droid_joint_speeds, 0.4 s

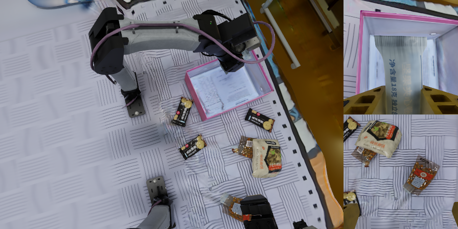R joints -12 76 96 -83 -6 -11, 271 -271 301, 46 0 -89, 1 -100 0, 94. L joints -4 89 72 -38 4 -15, 401 194 169, 56 -10 -82, 11 -97 20, 28. Camera 105 -24 804, 4 15 -99, 96 -28 0

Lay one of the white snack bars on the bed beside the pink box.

[0.00, 0.00, 0.00, 0.00, 0.00, 0.00, 0.00, 0.70, 0.07, -0.03, -0.11, 0.15, 0.79, 0.75]
